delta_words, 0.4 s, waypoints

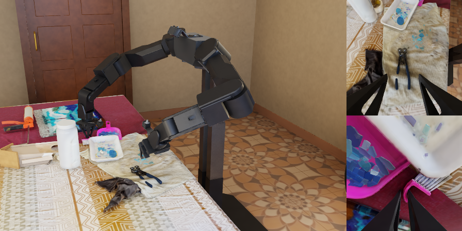R -453 790 1847, 0 100 0, -53 0 -85, 15. L -99 675 1391, -37 77 52, 81 -1 59, 67. Base. Camera 805, 0 34 94, 100 0 0

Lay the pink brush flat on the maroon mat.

R close 12 L left 1 up 2 tipaway 0 open 1 B500500500
